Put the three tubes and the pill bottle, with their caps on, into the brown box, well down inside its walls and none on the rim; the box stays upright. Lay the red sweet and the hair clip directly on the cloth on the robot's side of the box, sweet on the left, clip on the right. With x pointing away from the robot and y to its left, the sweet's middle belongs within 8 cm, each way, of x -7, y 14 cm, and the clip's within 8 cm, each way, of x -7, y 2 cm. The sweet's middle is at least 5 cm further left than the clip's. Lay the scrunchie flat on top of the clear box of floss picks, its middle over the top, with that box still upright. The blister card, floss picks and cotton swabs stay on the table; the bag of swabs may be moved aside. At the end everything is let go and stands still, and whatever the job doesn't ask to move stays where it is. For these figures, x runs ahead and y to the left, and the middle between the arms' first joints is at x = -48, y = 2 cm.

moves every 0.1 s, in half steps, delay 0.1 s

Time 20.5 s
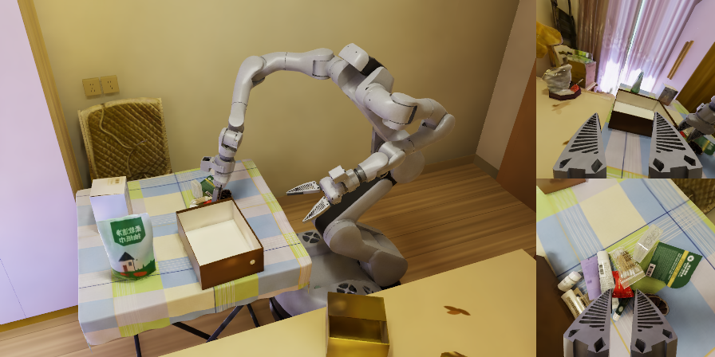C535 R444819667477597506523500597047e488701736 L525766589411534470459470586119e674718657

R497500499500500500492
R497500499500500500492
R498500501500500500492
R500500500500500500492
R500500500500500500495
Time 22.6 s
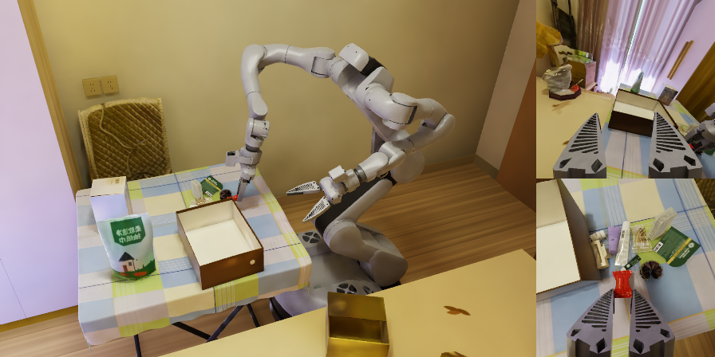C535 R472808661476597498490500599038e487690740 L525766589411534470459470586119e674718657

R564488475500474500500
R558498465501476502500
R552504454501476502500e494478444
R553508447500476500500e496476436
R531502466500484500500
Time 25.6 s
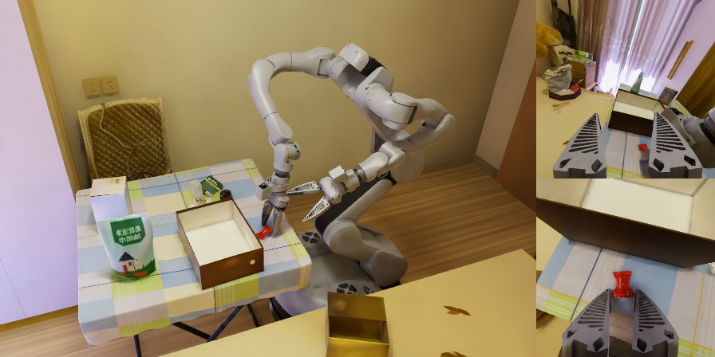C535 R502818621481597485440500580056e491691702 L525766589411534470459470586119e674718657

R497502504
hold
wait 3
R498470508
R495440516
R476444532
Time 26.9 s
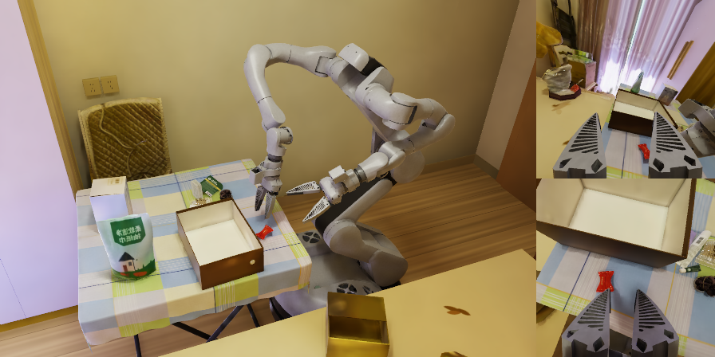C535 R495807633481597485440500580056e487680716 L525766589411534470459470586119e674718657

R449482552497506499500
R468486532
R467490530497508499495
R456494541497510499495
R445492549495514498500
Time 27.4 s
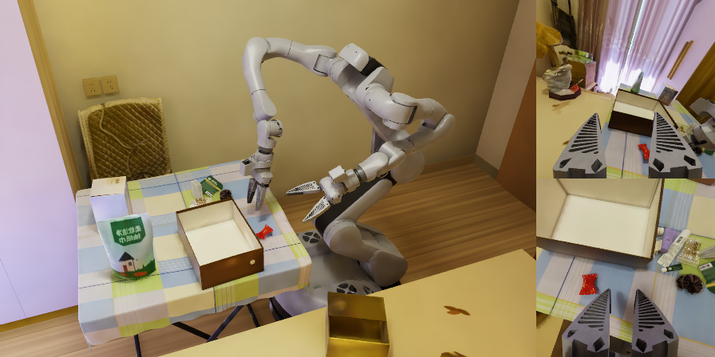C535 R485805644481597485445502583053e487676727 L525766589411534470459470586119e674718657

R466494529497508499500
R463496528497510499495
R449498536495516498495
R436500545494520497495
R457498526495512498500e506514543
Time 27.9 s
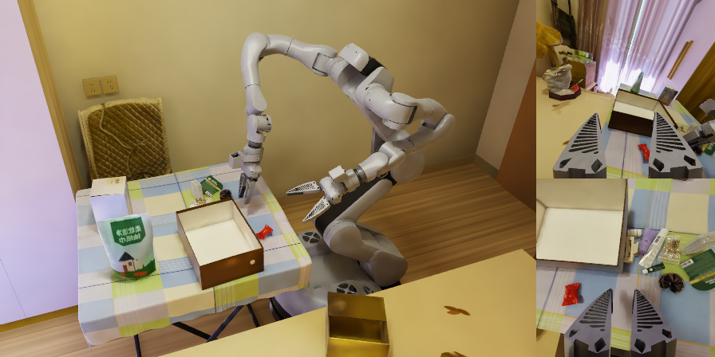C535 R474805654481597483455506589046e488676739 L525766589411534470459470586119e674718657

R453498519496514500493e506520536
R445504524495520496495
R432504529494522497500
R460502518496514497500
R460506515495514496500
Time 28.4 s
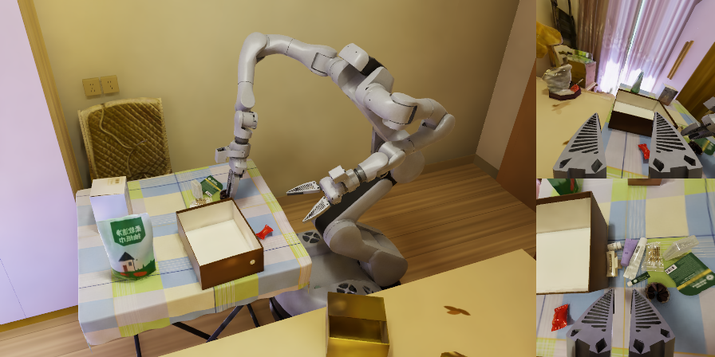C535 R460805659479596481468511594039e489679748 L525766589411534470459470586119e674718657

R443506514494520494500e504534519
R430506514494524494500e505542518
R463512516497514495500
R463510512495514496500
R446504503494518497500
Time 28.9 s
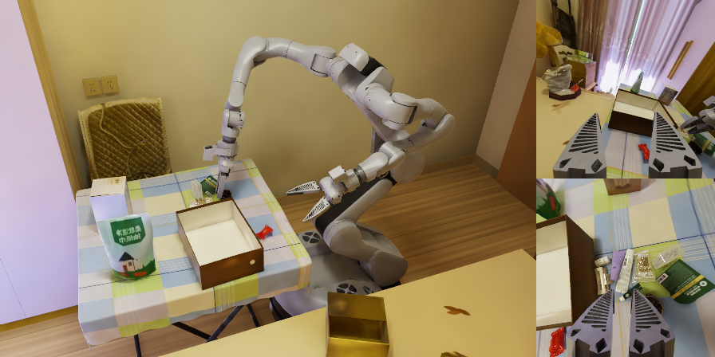C535 R447806662479596480482516597039e490685751 L525766589411534470459470586119e674718657

R444504502495518496500
R457504501495514496500e500538496
R478504498496508497500e502536503
R486516512501506497500
R481508504499506498500
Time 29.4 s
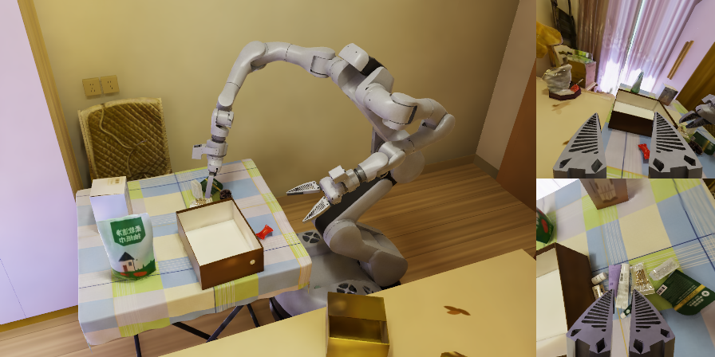C535 R436806662479595479494521598039e490691750 L525766589411534470459470586119e674718657

R478502498499508498500
R486502496498506497500e500524496
R488502495e502526499
R493510508501504497500
R493506504
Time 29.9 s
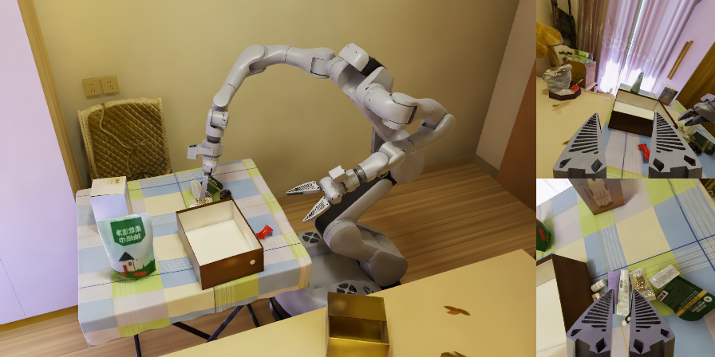C535 R431806662479595478498522598039e490694749 L525766589411534470459470586119e674718657

R490502499499504498500
R492502498
R494502497497504499500
R499500494e504516503
R502500495e504514503
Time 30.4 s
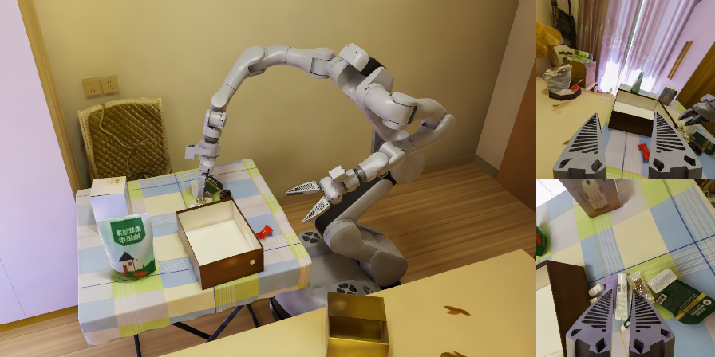C535 R428806662478595478501522597039e490695748 L525766589411534470459470586119e674718657

R505508504
R504504503
R504502503
R504502503
hold
hold
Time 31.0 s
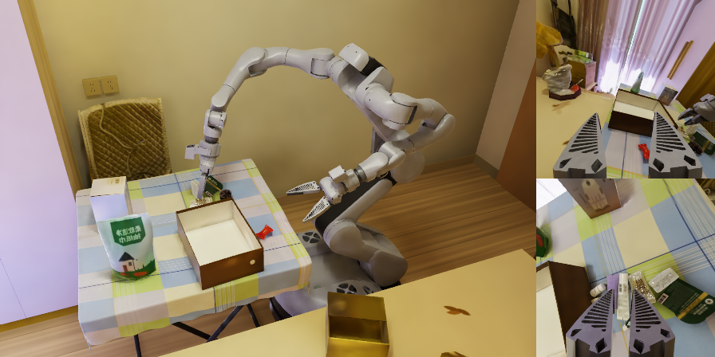C535 R429806662478595478501523597039e490697748 L525766589411534470459470586119e674718657

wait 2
R496524493
R494542490
R495546487500498500500
R498530492
R497526495e504532486
R494524494e504534486
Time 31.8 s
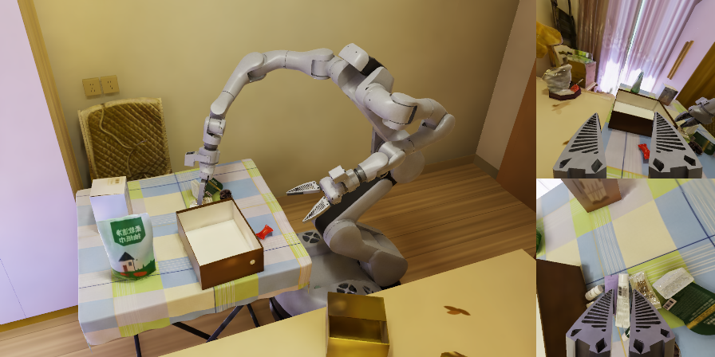C535 R427814660478595478500523597039e490701744 L525766589411534470459470586119e674718657

R500530500
R499522498
R496512493
R496508493
R497508495
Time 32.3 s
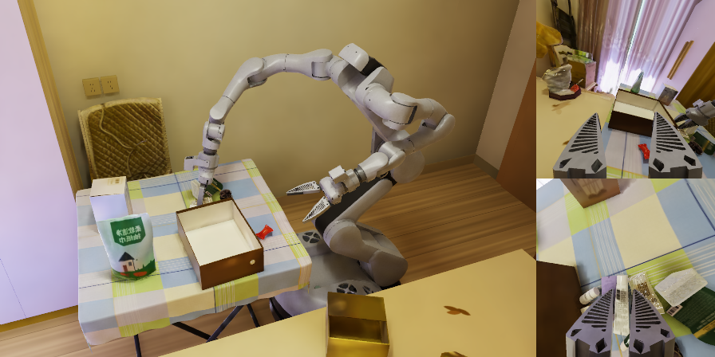C535 R427819660478595478501522597039e490706742 L525766589411534470459470586119e674718657

R497510495
R498512497e504520491
R500512496e505520493
R502514503
R502508503502500499495
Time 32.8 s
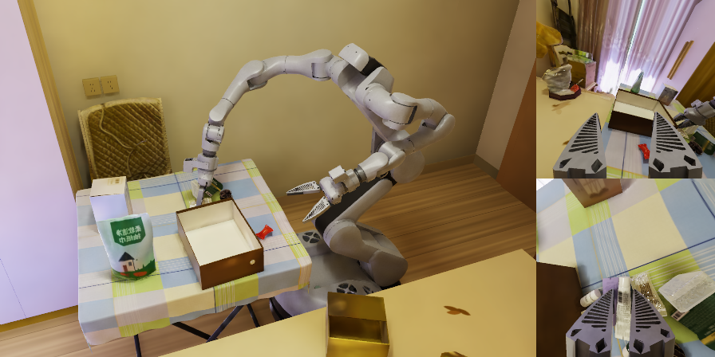C535 R426820658478595478500523597039e491709741 L525766589411534470459470586119e674718657

R502506503502500499495
R502504503502500499490
R501502502500500500490
R501502502500500500490
R501502502500500500490
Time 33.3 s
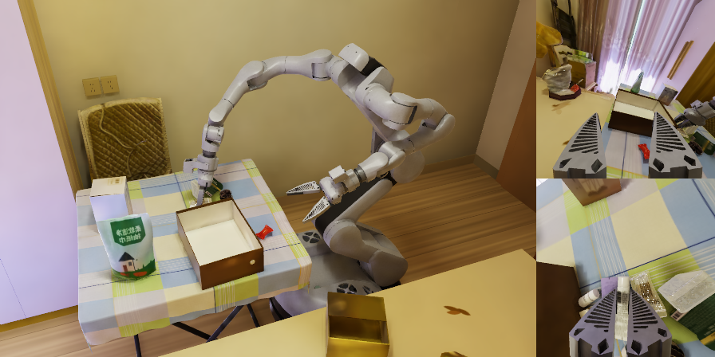C535 R426821659478595478500522597024e491709740 L525766589411534470459470586119e674718657

R500502500500500500490
R500500500500500500490
R500500500500500500495
R500500500500500500495
R500500500500500500495
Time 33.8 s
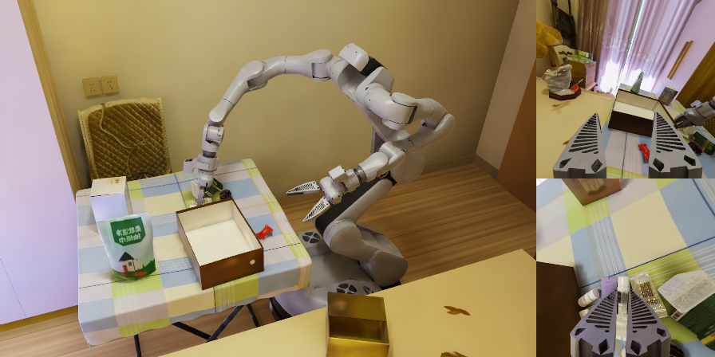C535 R426821659478595478500522597021e491709741 L525766589411534470459470586119e674718657

R500500500500500500505
hold
hold
R489478497
R479456496
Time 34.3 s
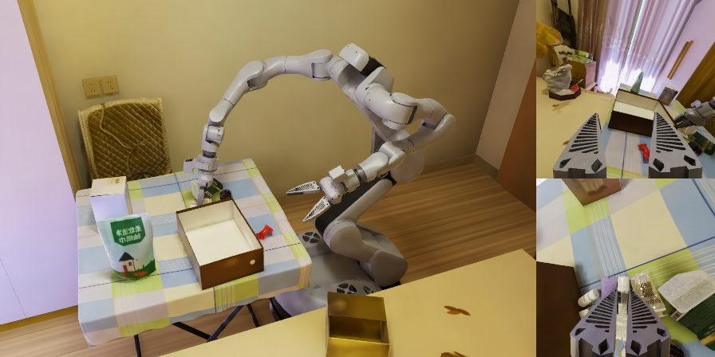C535 R426821659479595478500522598021e491708741 L525766589411534470459470586119e674718657

R492420482
R511392471
R521382463
R521380463e494464515
R525390447494500501500e495472503
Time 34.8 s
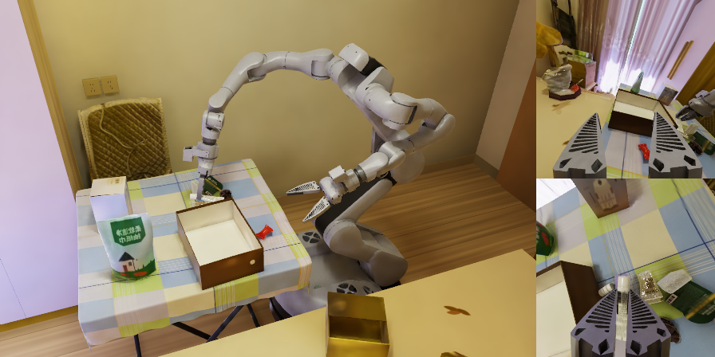C535 R429801654479596479500521598021e489701742 L525766589411534470459470586119e674718657

R534410435492502502500
R530442428492502502500
R528470423492500502500
R529484424492500502500
R522490449494500501500
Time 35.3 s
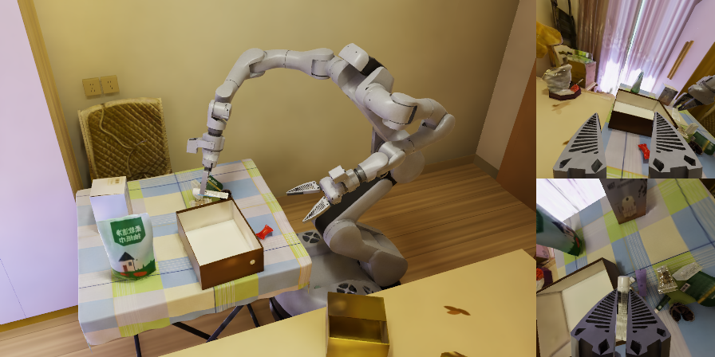C535 R436786639477594474501526596021e488697739 L525766589411534470459470586119e674718657

R521504452494500501500
R522512437491500500500
R527516425492498502500
R514508451
R515514453494500501500
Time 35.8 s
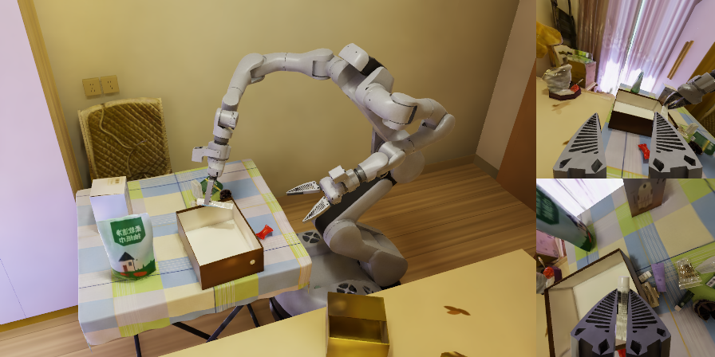C535 R441789626476592470500531595021e488700732 L525766589411534470459470586119e674718657

R514524444492502502500
R523530434494502501500
R514518455
R513524458496500500500
R513536449
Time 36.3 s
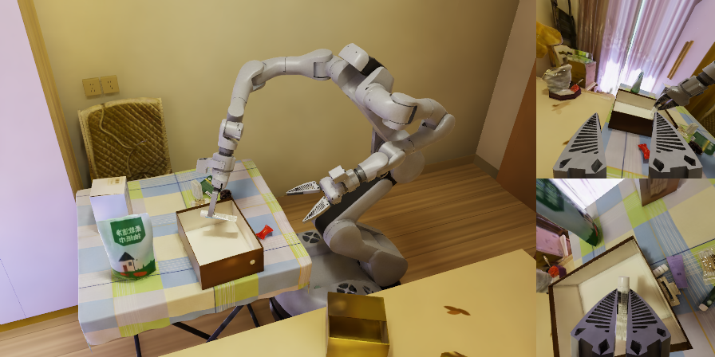C535 R445795614475591466501535594021e489705724 L525766589411534470459470586119e674718657

R520546443497500502500
R515530462
R516530463
R512538456496500500500
R517542453
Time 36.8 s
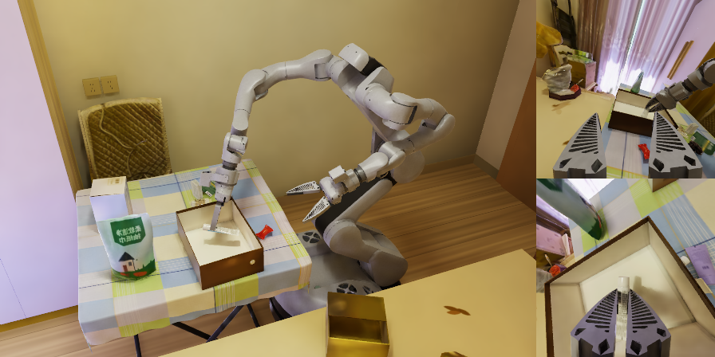C535 R449804603474590464500537593021e491711716 L525766589411534470459470586119e674718657

R514532467
R509526472
R508524477e518528479
R510522481e516526484
R510522485
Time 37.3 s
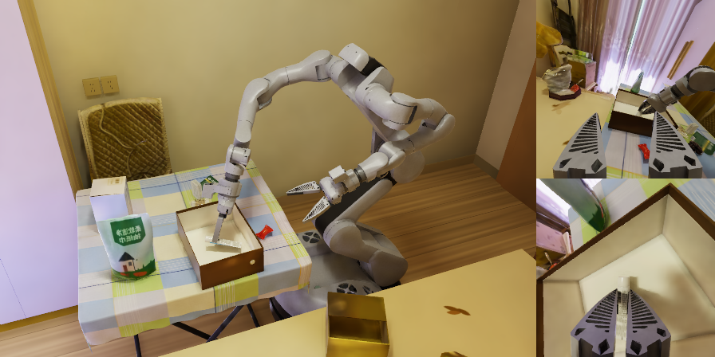C535 R451812596474589463500538592021e495717708 L525766589411534470459470586119e674718657

R505510488
R502508492
R500508496
R501510497
R501508497
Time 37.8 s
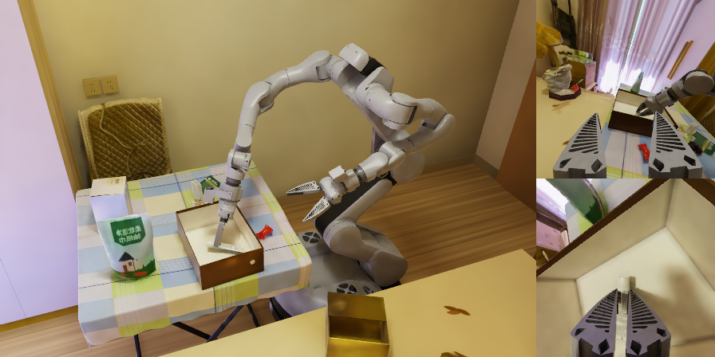C535 R452816595474589463501538592021e497720706 L525766589411534470459470586119e674718657

R501508497
R501508497
R501508497
R501504497498500501515
R499500498498500501515
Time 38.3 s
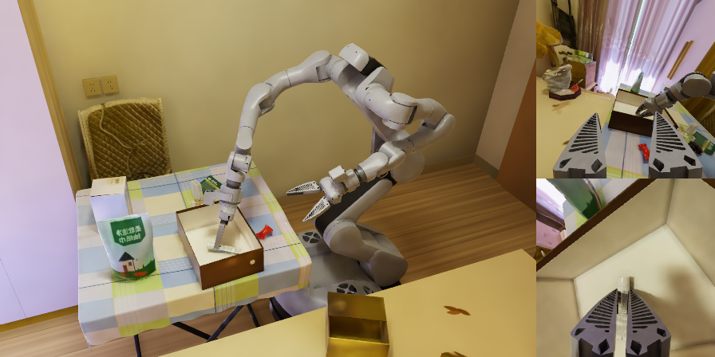C535 R452818594474589463500538592023e498721706 L525766589411534470459470586119e674718657

R499498498498500501509
hold
hold
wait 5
R500468509
R504438519502500499500
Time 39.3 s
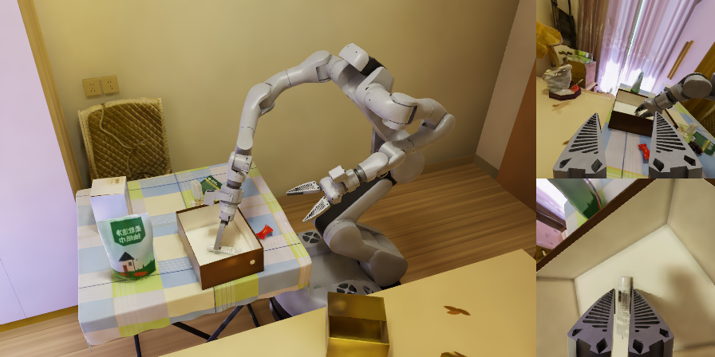C535 R452818595474589462500539592034e497720707 L525766589411534470459470586119e674718657

R485418547511498499500
R474414568518496499500
R467410576521496500500
R467412576520496498500
R465422581518496499500
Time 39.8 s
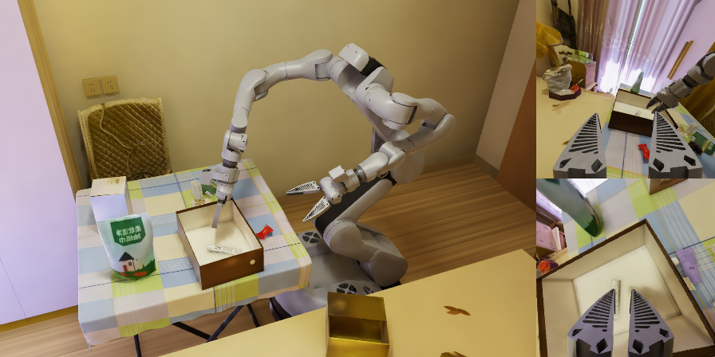C535 R449800610476594474498526596034e491708714 L525766589411534470459470586119e674718657

R463430590516496500500
R466452583512496500505
R466462570504498503505
R475478569502500499500
R483488547
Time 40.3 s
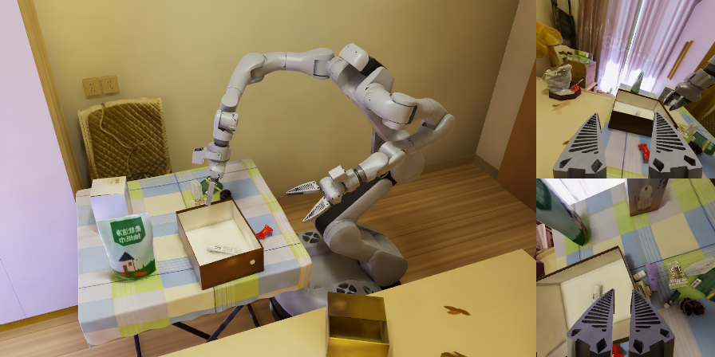C535 R442788629477596483495517598037e487695724 L525766589411534470459470586119e674718657

R484500546
R485512559e500488546
R476516571e503488554
R482502542
R488522532507498501507
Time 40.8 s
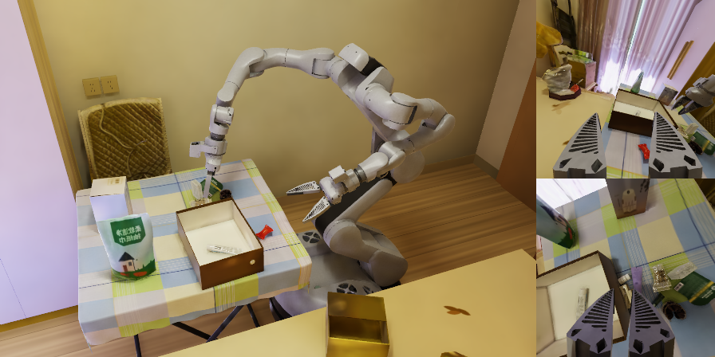C535 R437790643478596483496517599037e487694735 L525766589411534470459470586119e674718657

R493542532512496500507
R495548532511498499500
R497542527510498497500
R500536516511498499500
R504532507509496500500e499498473
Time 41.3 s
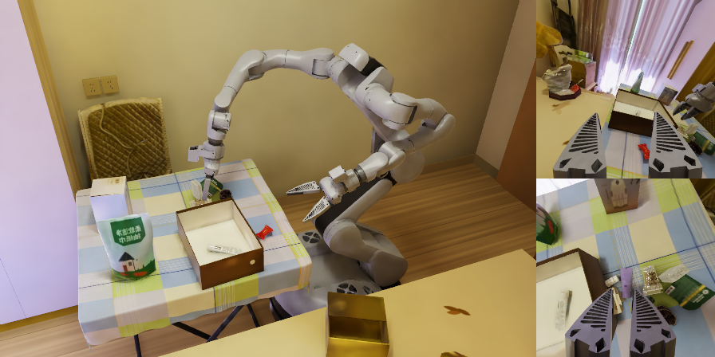C535 R435799650478597490495509599043e487696734 L525766589411534470459470586119e674718657

R505526502508496498500e499494473
R500512496504498500500
R501510497504500500500
R501512502
R504512503504500500500
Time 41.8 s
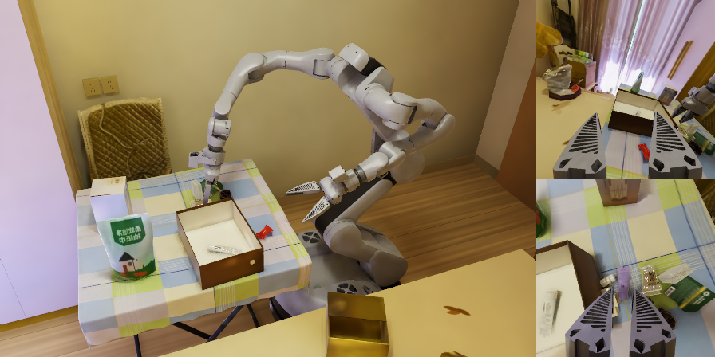C535 R435804651478597495493503600043e487696729 L525766589411534470459470586119e674718657

R505512502
R503512501503498498500
R500512504506498499500
R504510503
R505506502
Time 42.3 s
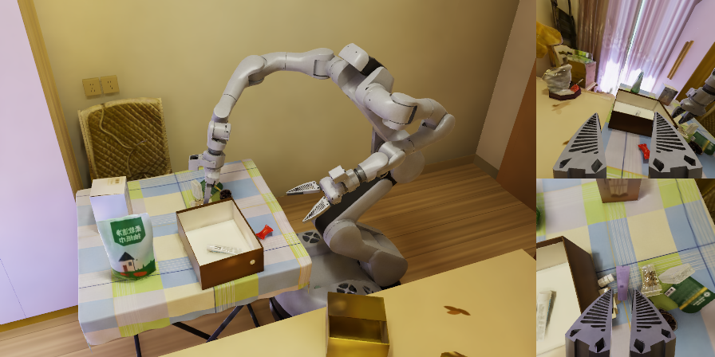C535 R436807651479598498492500600043e487698726 L525766589411534470459470586119e674718657

R502502503e499490498
R500502504e499490498
R498494497
R499496498
R499496498
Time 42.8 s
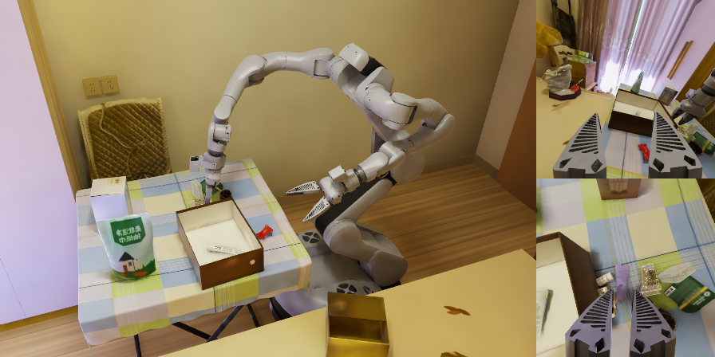C535 R436808651479598499491499600043e487697725 L525766589411534470459470586119e674718657

hold
hold
hold
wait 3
R496524500494500497500
R493544499489500492500
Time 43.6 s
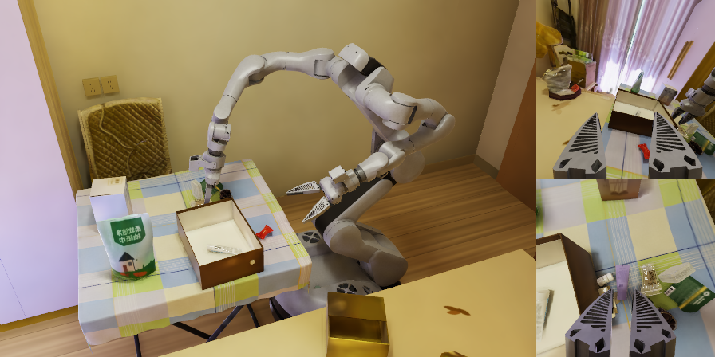C535 R436808650479598497492501600043e487697725 L525766589411534470459470586119e674718657

R492550509492498493500
R496536509
R499530507
R499528503499500498500
R499528503e507530496
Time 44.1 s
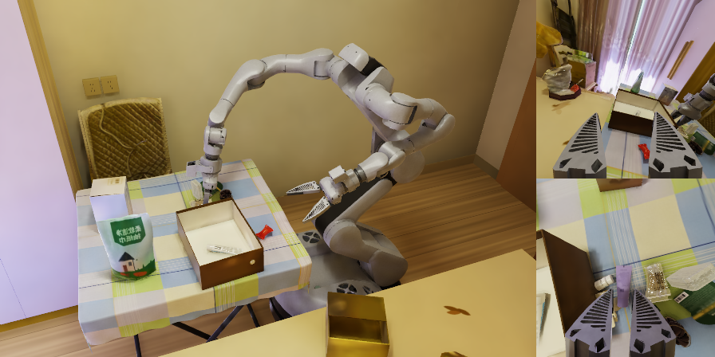C535 R434815650483598492492507599043e488702725 L525766589411534470459470586119e674718657

R499524503e507528496
R504522507
R502516503
R500512500
R500514500
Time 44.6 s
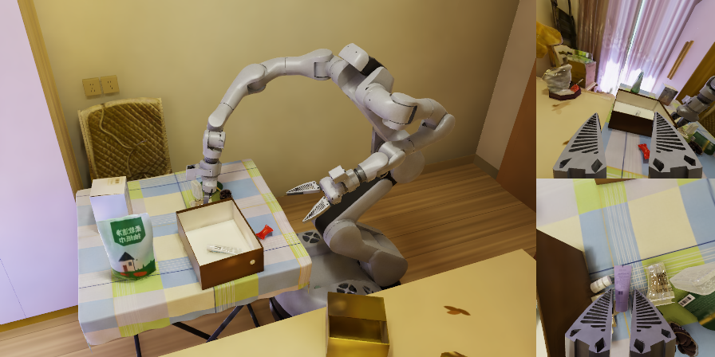C535 R433820651483598491492507599043e489706724 L525766589411534470459470586119e674718657

R500514500
R500514500
R501510502
R503508501500498500495
R503506501500498500495
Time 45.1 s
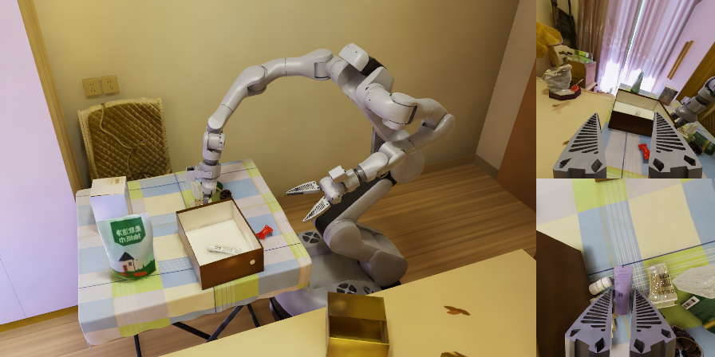C535 R433821650483598491492508599042e489707723 L525766589411534470459470586119e674718657

R502504503503498501490
R502504503503500501490
R500504504500500500490
R502504503500500500490
R502502503500500500490
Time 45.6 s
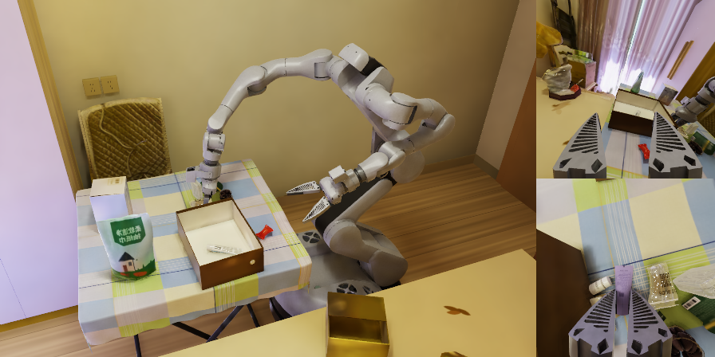C535 R433822650483598491492508599027e489708723 L525766589411534470459470586119e674718657

R503502501502500499490
R501502502502500499495
R503502501500500500495
R503502501500500500495
R503500501500500500505
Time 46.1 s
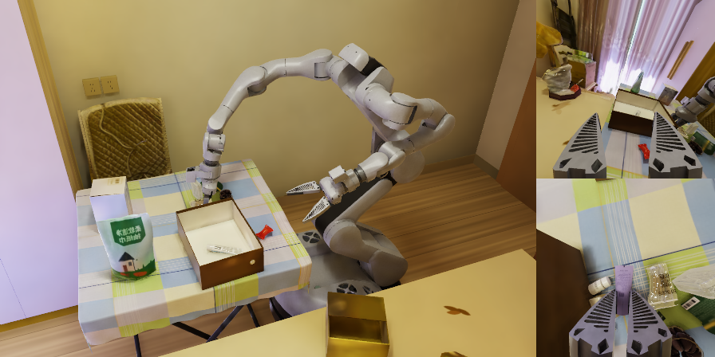C535 R433822650483598492491507599026e489708723 L525766589411534470459470586119e674718657

hold
hold
R498478501
R496456500
R495432491498492501500
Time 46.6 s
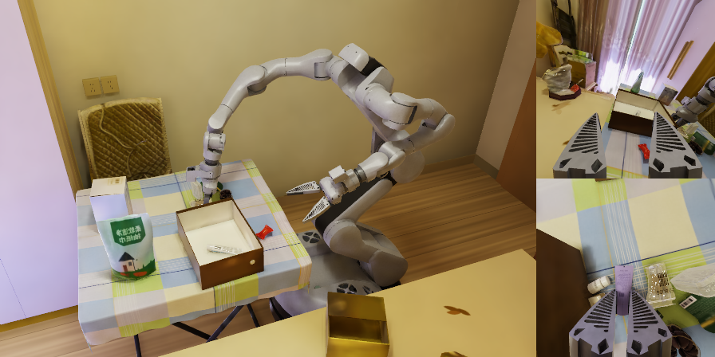C535 R433820651483598493491506599026e489706724 L525766589411534470459470586119e674718657

R498420485497484502500
R504402482497476502500
R505388481496468505500
R513390465497464506500e492448511
R522396453496466505500e495452496
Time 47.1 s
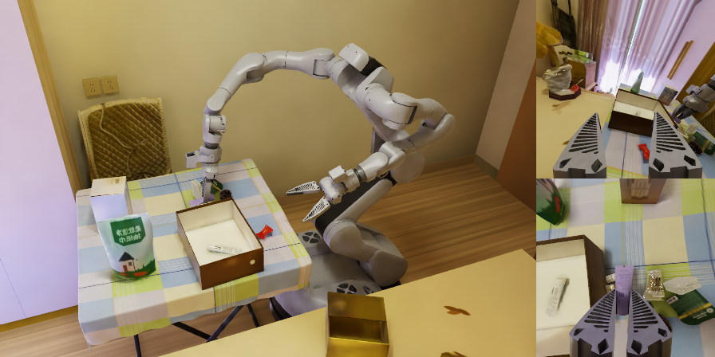C535 R436799647484598488471507596026e487695727 L525766589411534470459470586119e674718657

R531434446497474504500
R533460436497482504500
R536476434498484501500
R536496438498484501500
R536516438498482501500
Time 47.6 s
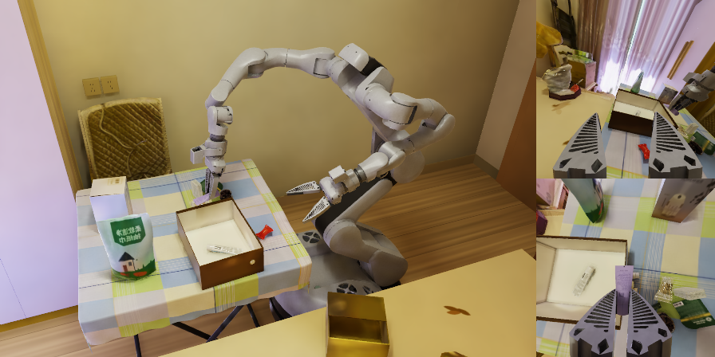C535 R443788634484597483453507588026e486690722 L525766589411534470459470586119e674718657

R536528441499482503500
R533542452498480501500e507512464
R526556460497478502500e507520471
R522560469499476503500
R525564475498476501500
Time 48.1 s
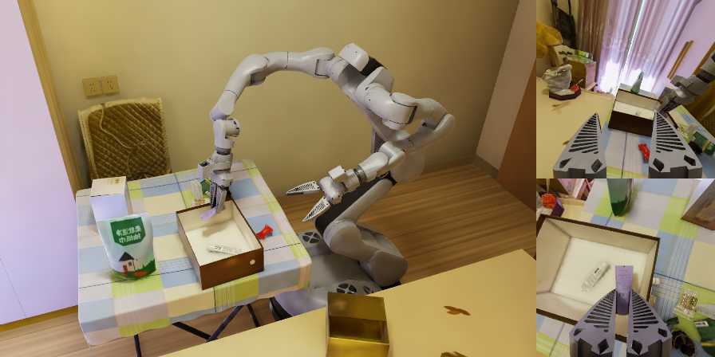C535 R450798622485597479438507578026e488694713 L525766589411534470459470586119e674718657

R520564479498478501500
R517556486500482500500
R514540488500488500500
R511532491500492500500
R508528493500494500500
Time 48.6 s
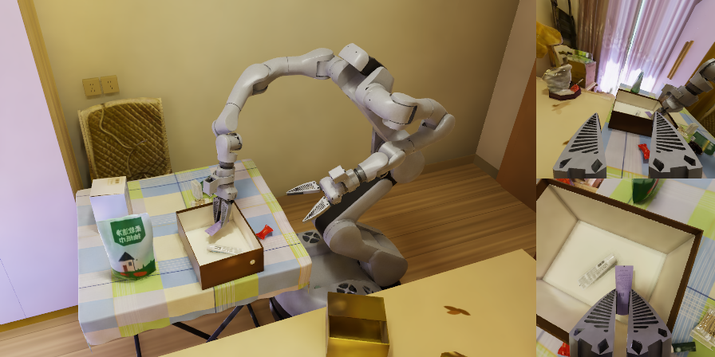C535 R454811618487596476426507567026e490701708 L525766589411534470459470586119e674718657

R505524493500494500500e508526491
R503520494e508522493
R506520499
R503514501
R500510500
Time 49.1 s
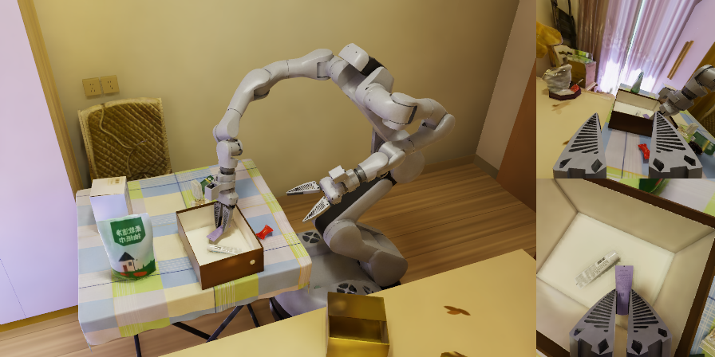C535 R455816617488596476424506565026e492705706 L525766589411534470459470586119e674718657

R499510498
R498510497
R498510497
R499508498
R499504498498498501519
